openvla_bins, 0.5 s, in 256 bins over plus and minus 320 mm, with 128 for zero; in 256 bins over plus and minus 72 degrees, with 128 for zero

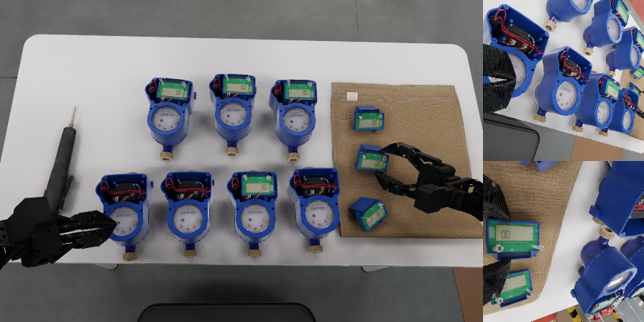R 329 1 985, -59 -31 75, 11 -94 -31, 52. L -255 126 806, 62 -3 78, 40 87 -29, 0. Camera 958, 3 -33 -94

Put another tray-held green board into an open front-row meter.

119 123 102 122 128 126 113 128 128 128 128 128 128 0
